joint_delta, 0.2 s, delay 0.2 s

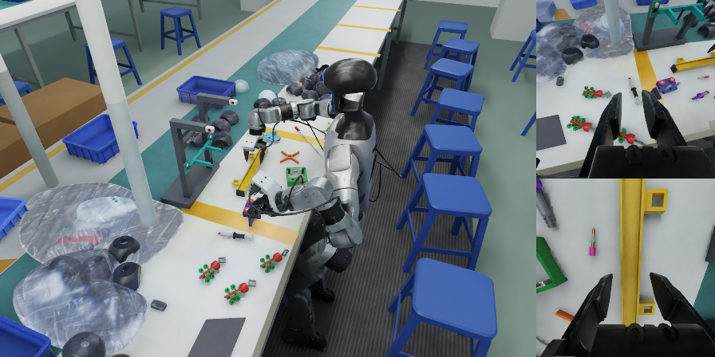R joints -66 -40 54 28 1 26 75, 340 -124 52, 0 26 -96, 100 -2 0, 49. L joints 15 60 74 -42 -86 90 -9, 213 267 191, 79 -19 -59, -24 -97 0, 24. Camera -34 966 893, 22 -75 -63, -96 -28 0

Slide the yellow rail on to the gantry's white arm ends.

R514570513592477461461499 L500500500500500500500501
